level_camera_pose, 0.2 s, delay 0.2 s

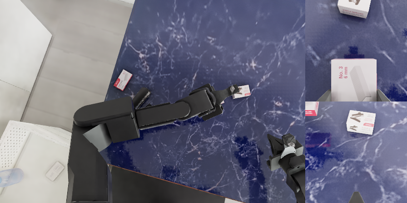R 369 983 14, -28 65 71, 93 1 37, 0. L 202 1037 137, 39 91 15, 39 -2 -92, 37. Camera 1111, 0 99 13, 100 0 0
R592746254472565571593501537000 L551759284539591515539498408037

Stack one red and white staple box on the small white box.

R592746254472565570593501537000 L564758290541590512529499404031
